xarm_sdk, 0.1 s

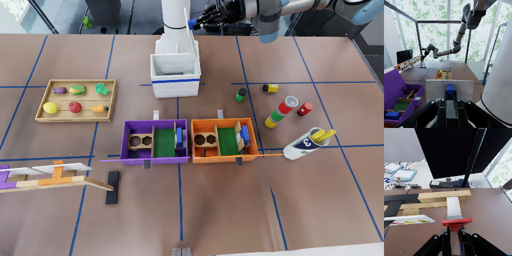R 697 -767 203, 59 0 -81, 0 -100 0, 20. L 209 75 353, 2 -94 -34, -100 -2 0, 19. Camera 850 -8 793, -43 7 -90, 7 100 5
right.set_servo_cartesian([697.3, -767.1, 202.9, 179.9, -36.1, -0.1])
right.set_gripper_position(196)
left.set_servo_cartesian([208.8, 75.1, 353.5, 179.8, -70.0, -88.6])
left.set_gripper_position(185)

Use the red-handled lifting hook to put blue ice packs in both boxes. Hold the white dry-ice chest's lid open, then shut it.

right.set_servo_cartesian([700.4, -767.5, 200.1, 179.9, -36.2, -0.1])
right.set_gripper_position(5)
left.set_servo_cartesian([208.7, 74.9, 353.6, 179.8, -70.0, -88.7])
left.set_gripper_position(0)
